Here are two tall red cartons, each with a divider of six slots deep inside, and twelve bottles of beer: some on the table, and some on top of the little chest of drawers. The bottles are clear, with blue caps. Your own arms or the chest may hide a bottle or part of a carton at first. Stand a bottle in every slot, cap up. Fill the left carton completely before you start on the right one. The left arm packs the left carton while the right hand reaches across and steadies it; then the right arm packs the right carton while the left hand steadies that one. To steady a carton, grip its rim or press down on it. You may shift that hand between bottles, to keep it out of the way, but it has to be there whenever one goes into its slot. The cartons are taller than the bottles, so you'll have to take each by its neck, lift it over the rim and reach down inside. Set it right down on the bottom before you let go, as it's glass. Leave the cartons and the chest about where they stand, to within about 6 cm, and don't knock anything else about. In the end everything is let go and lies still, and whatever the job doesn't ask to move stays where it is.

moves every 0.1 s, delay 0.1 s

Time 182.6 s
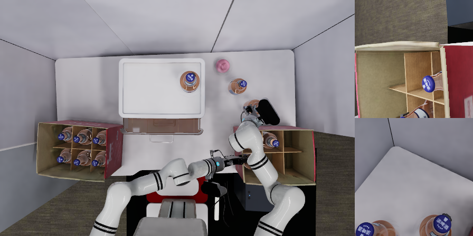C592 R571786251534591523556500417045e573712188 L560788205576564507436577496019e448716188

hold
R503505502500500500510
R506510504500500500510
R508513505500500500506
R508513504
R508513504
R508513504
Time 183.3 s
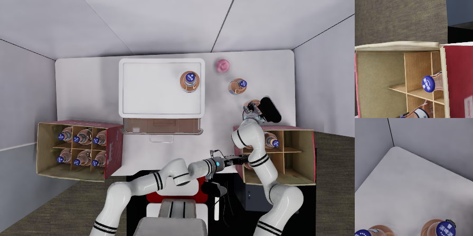C592 R574791254534591523556500417054e572713188 L560788205576564507436577496019e448716188

R507513503
R506511503
R506510503
R504506502
R503506502
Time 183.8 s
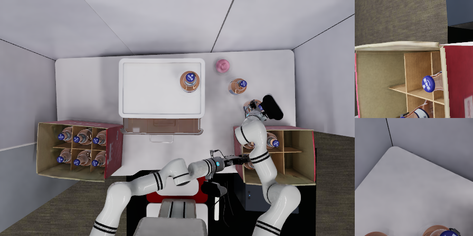C592 R577795255534591523556500417054e571715188 L560788205576564507436577496019e448716188

R504507502
R504507502
R504507502
R504507502
R503506502
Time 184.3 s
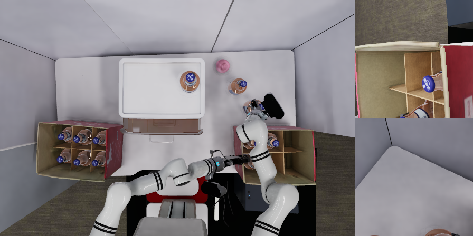C592 R579798256534591523556500417054e570716188 L560788205576564507436577496019e448716188

R503505502
R502504502500499500487
R502504502500499500487
R502504501500500500491
R502503501
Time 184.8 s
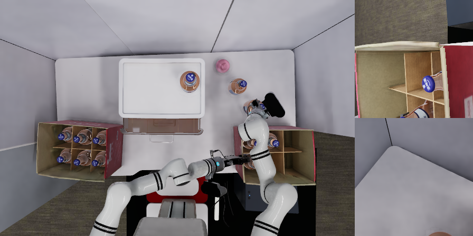C592 R580800257534591523556500417042e570717188 L560788205576564507436577496019e448716188

R500502501500500500460
R499501501500499500460
R500501500500499500472
R500500500500500500474
R500500500500500500474
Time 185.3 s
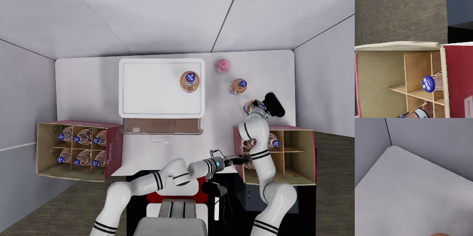C592 R580801257534591523556500417027e569717188 L560788205576564507436577496019e448716188

R500500500500500500474
R500494500
R500488500
R502489501
R504492505
R502495505
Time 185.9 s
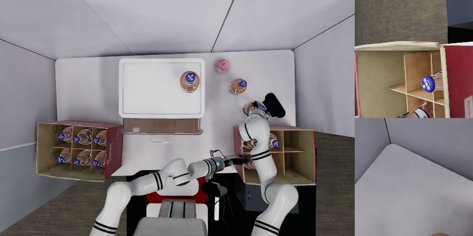C592 R580799256533592522556499417027e570716188 L560788205576564507436577496019e448716188

R502495504
R501495504
R501495504
R503496503
R502497502
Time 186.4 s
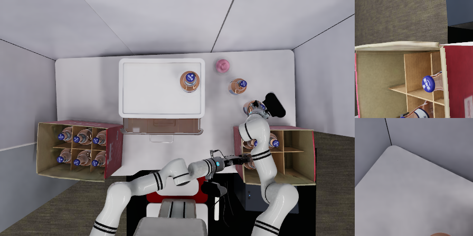C592 R580798257533591523556500417027e570715189 L560788205576564507436577496019e448716188

hold
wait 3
R496489503e499493502
R487460509501499502490e500476507
R474424512502496503490e503455509
R465394508503493503490e503437507
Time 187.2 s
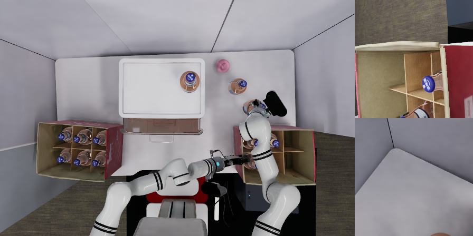C592 R575784259531592523557501418027e570705189 L560788205576564507436577496019e448716188

R463381492503492501490e503427501
R469383474501491499490e503426492
R479397460499491497490e502433485
R489421459499493496490e503448482
R495452471500495497490e502468486
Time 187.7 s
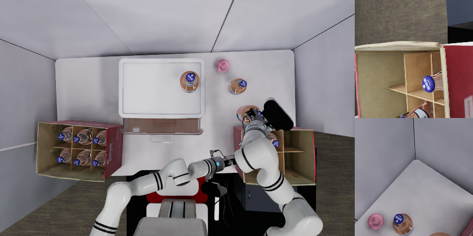C592 R561732245529592528569501428027e571677188 L560788205576564507436577496019e448716188

R499481488e501487494
R500497498
hold
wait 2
R504502496499502501490e504500498
R517503487500508503490e517499490
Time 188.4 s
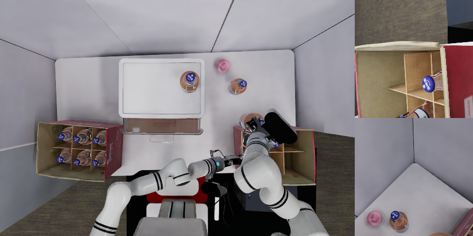C592 R561727242529591529570500429027e575670183 L560788205576564507436577496019e448716188

R534504472501515505490e533498478
R549505457501521505490e544495465
R557505442500525504490e545491454
R558505431499526501490e540487447
R553504425497526497490e530484446
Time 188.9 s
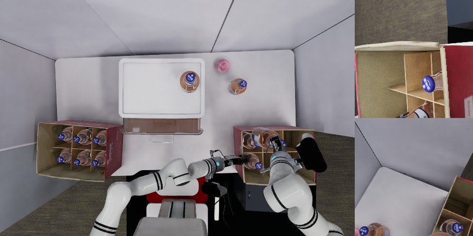C592 R582729220531593520539506408027e589667169 L560788205576564507436577496019e448716188

R545504427496524495490e518482450
R533502438496519495490e510484459
R520500460497512496490e504489474
R508500483499505498490e501496489
R502500496
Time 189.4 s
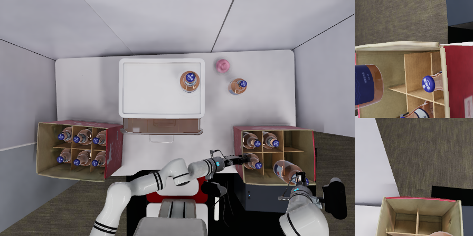C592 R596730195541591505513500401027e597661152 L560788205576564507436577496019e448716188

hold
hold
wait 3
R500502498499500501490
R500503498499500502490
R500508500
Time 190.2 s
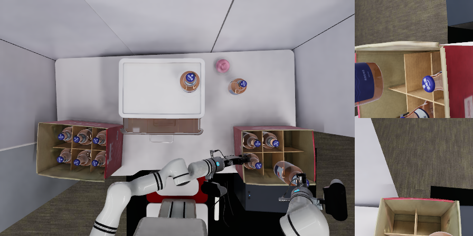C592 R596731195539592504513499401027e597661151 L560788205576564507436577496019e448716188

R500513501
R500516500
R500516499
R501516500
R500516500
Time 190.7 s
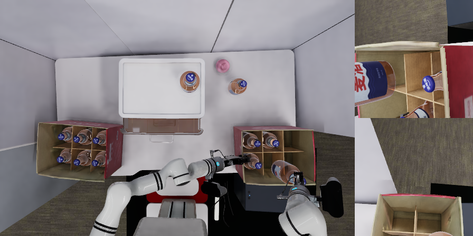C592 R596738195539592505513500401027e598663150 L560788205576564507436577496019e448716188

R500516500
R500516500
R500512500
R500512499
R500514500
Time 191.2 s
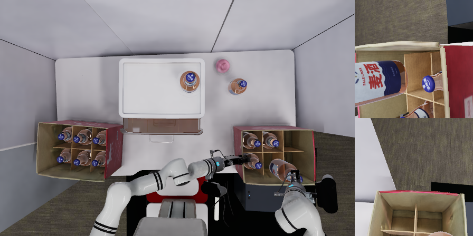C592 R596744195539592505513500401027e599665151 L560788205576564507436577496019e448716188

R500517500
R500517499
R500516499
R500516499
R499516500
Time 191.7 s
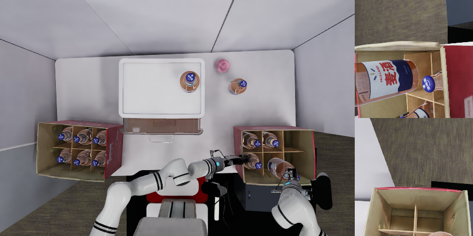C592 R597752195539592505513500401027e600668153 L560788205576564507436577496019e448716188

R499517500
R499512499
R499512499
R500514499
R500517500
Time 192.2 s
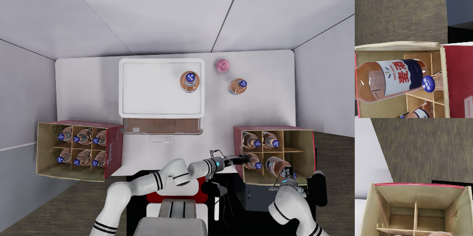C592 R597758195539592505513500401027e601671155 L560788205576564507436577496019e448716188

R499517499
R499516499
R499516499
R500516499
R499517499
